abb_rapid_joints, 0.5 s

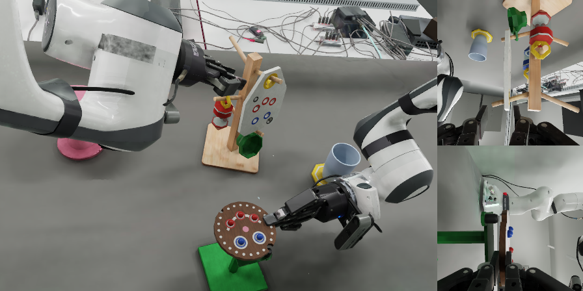R joints 36 20 4 -149 115 98 101, 200 -36 174, -26 97 0, 0 0 100, 8. L joints -27 -6 -22 -132 -110 163 -69, 417 35 353, 34 -80 -49, 89 44 -10, 34. Camera -116 197 787, 63 -19 -75, -13 -98 14
T_ROB_R: MoveAbsJ [35.8,19.6,4.1,-149.5,114.6,97.9,101.0], vmax, fine, tool0;
T_ROB_R: g_MoveTo 8.3;
T_ROB_L: MoveAbsJ [-26.8,-6.3,-21.6,-131.7,-109.6,162.6,-68.9], vmax, fine, tool0;
T_ROB_L: g_MoveTo 33.5;

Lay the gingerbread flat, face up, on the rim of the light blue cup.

T_ROB_R: MoveAbsJ [35.7,19.0,3.9,-150.0,114.3,97.9,101.0], vmax, fine, tool0;
T_ROB_R: g_MoveTo 0.2;
T_ROB_L: g_MoveTo 33.7;
